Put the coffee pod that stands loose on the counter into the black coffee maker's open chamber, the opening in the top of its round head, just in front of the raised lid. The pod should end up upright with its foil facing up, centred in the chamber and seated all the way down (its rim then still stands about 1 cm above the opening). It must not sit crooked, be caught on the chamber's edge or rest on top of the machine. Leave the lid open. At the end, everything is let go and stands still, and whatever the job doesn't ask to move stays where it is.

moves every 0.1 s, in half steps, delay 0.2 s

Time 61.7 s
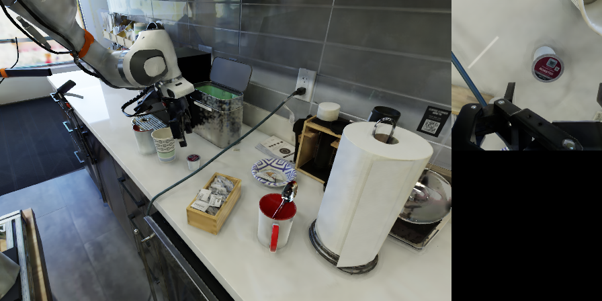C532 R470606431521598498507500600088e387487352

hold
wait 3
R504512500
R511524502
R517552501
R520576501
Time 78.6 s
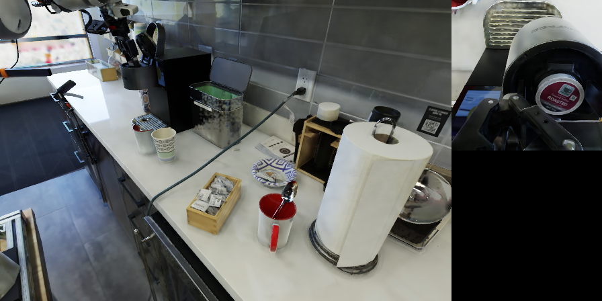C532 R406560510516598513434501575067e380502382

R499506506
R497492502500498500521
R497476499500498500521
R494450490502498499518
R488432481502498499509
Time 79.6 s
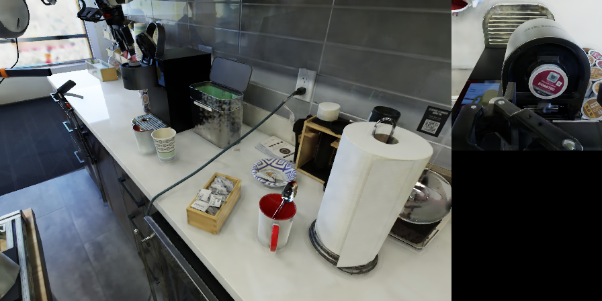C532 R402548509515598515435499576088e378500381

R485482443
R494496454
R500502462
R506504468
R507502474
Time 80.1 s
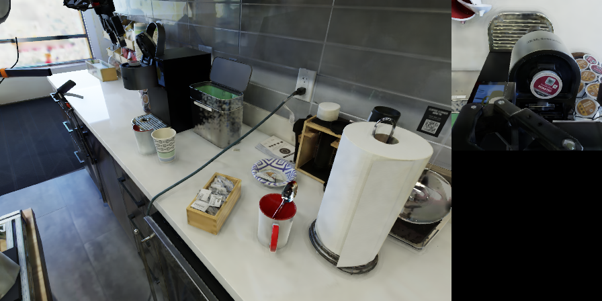C532 R398543504515598514434499575088e376495375

R506504477
R504508483
R498516489
R497520495
R498518501
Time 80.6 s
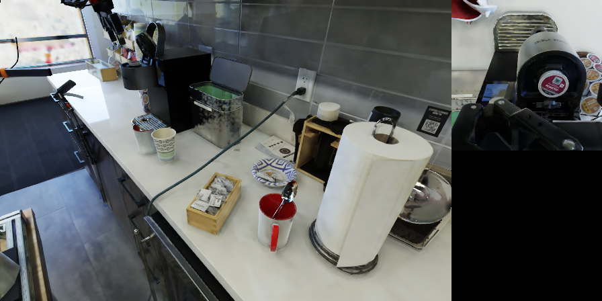C532 R399541500516598515434500575088e375493372

R499512503
R500502504
R500496504
R500496504
R500496504
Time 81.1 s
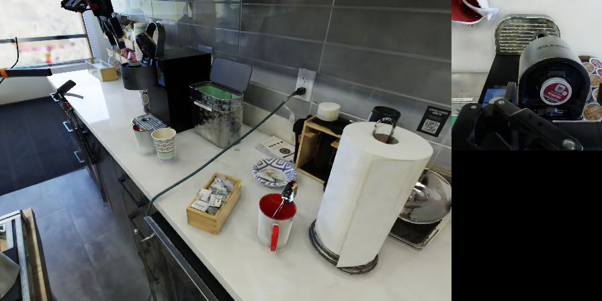C532 R399544500516598514434500575088e375492371

R500496504
R500496504
R500496504
R500498504
hold
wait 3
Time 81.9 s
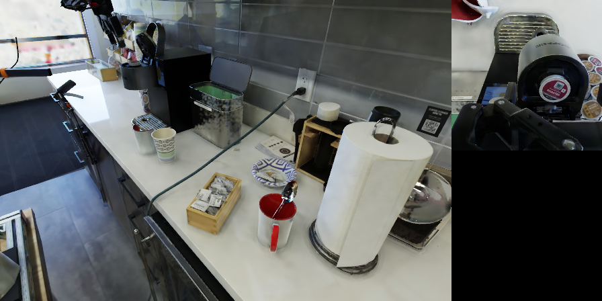C532 R399543500516598514434500575088e375493372

hold
hold
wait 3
R498498497
R498498497
hold
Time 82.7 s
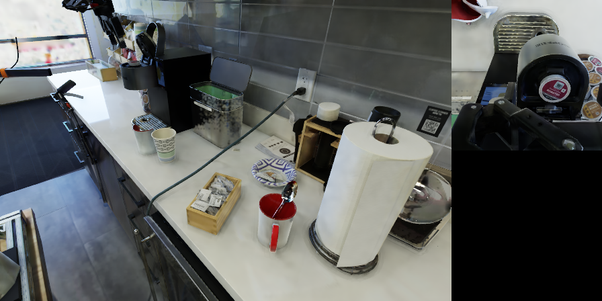C532 R399543500516598514434500575088e375493372

hold
hold
hold
hold
hold
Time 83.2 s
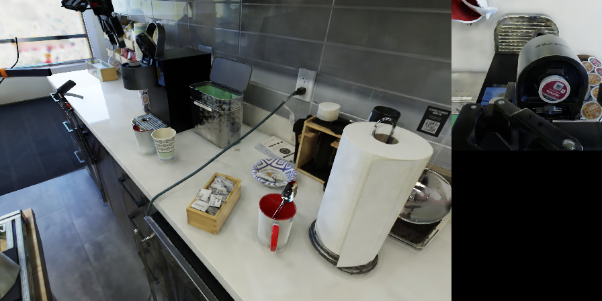C532 R399543500516598514434500575088e375493372

hold
hold
hold
hold
hold
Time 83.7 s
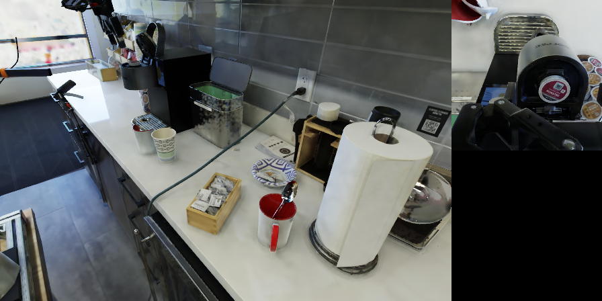C532 R399543500516598514434500575088e375493372

hold
hold
hold
hold
hold
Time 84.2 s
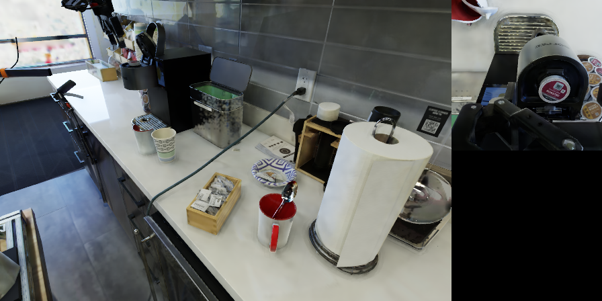C532 R399543500516598514434500575088e375493372

done
